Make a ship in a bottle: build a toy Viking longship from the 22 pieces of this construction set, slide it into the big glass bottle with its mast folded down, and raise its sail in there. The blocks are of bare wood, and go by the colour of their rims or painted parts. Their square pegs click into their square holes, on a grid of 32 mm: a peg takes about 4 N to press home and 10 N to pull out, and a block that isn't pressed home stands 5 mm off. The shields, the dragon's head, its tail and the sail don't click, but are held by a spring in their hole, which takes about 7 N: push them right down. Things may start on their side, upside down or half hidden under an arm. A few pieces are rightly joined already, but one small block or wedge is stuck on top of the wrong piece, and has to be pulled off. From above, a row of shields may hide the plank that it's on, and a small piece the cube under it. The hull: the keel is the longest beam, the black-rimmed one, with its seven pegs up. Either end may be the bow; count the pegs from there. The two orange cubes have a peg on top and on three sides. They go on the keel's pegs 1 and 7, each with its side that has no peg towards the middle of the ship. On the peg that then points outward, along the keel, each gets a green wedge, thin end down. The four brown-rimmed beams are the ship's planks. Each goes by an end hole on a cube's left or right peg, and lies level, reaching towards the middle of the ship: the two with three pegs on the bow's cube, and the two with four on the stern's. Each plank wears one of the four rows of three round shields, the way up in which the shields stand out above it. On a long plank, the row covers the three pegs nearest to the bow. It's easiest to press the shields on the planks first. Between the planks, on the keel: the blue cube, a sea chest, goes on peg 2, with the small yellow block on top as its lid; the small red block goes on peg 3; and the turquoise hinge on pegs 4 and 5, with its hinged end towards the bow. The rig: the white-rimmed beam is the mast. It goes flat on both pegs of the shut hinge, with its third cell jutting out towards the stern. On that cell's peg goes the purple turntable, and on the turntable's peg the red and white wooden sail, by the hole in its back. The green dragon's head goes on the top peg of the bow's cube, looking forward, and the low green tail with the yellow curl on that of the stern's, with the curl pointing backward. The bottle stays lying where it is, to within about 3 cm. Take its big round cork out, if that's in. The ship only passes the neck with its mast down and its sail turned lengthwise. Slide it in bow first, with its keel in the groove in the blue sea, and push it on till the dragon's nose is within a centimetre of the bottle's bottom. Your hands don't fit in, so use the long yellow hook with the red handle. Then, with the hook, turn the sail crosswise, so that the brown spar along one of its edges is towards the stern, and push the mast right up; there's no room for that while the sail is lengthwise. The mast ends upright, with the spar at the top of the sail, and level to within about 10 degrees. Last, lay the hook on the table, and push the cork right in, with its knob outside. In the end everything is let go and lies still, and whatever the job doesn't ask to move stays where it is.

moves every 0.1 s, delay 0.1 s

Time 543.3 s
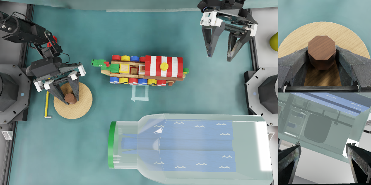C578 R556622303480545413594535496060 L445655276529549418406497465030

hold
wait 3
L500501501501500501518
L500501500500500501518
L500501500500500500515
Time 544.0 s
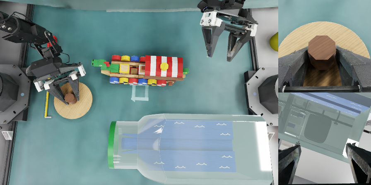C578 R556622303480545413594535496060 L445656277528550418406497465037

hold
hold
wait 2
L498494508
L496489516
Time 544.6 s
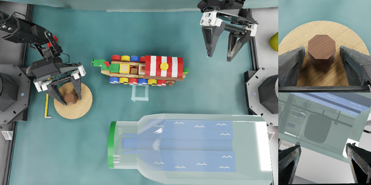C578 R556622303480545413594535496060 L445656277528550418406496466046

L496475525
L497462531501499498500
L499444527
L502431521
